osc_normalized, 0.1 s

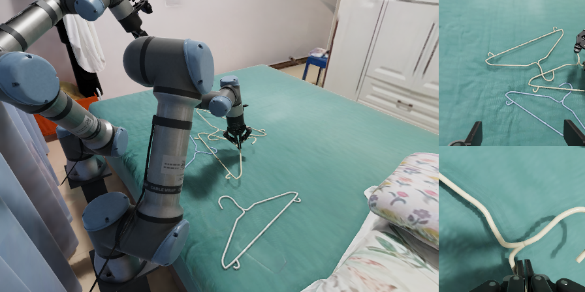R 616 0 46, 14 -10 -99, 83 -53 17, 5. L 373 308 432, 47 1 -88, -1 -100 -1, 88. Camera -20 -804 745, 45 69 -57, 84 -55 0

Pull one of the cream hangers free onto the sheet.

[0.045, -0.014, 0.045, -0.019, -0.060, 0.060, 1.00, 0.000, 0.000, 0.000, 0.000, 0.000, 0.000, -1.00]
